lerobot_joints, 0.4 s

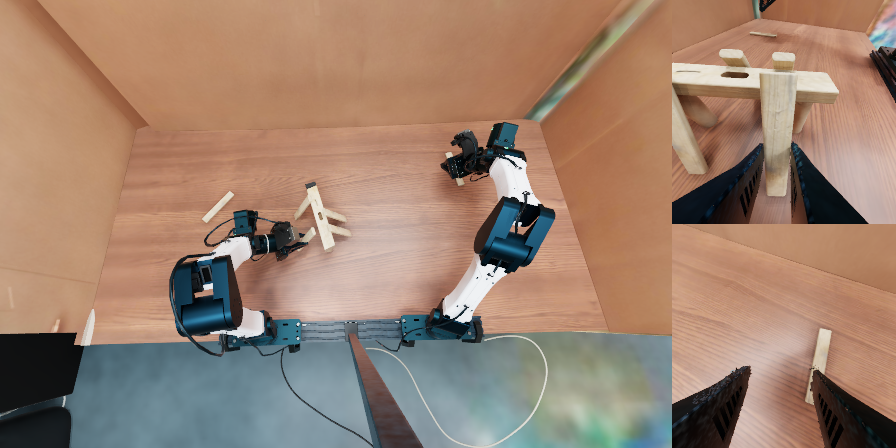R joints -19 124 98 -37 -25 -37, 507 -357 111, 52 25 -82, 40 -92 -3, 56. L joints 8 96 36 -17 61 75, 270 139 81, 23 -85 -48, -96 -27 1, 23. Camera 28 25 917, 33 1 -94, -3 -100 -2
{"right_j1.pos": -19.3, "right_j2.pos": 124.0, "right_j3.pos": 97.9, "right_j4.pos": -37.4, "right_j5.pos": -24.5, "right_j6.pos": -37.2, "right_grip.pos": 65, "left_j1.pos": 8.0, "left_j2.pos": 96.0, "left_j3.pos": 35.6, "left_j4.pos": -16.9, "left_j5.pos": 60.9, "left_j6.pos": 74.8, "left_grip.pos": 27}

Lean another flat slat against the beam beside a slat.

{"right_j1.pos": -21.4, "right_j2.pos": 130.0, "right_j3.pos": 106.1, "right_j4.pos": -36.7, "right_j5.pos": -19.2, "right_j6.pos": -30.3, "right_grip.pos": 65, "left_j1.pos": 7.9, "left_j2.pos": 95.3, "left_j3.pos": 35.5, "left_j4.pos": -17.0, "left_j5.pos": 62.1, "left_j6.pos": 75.0, "left_grip.pos": 0}
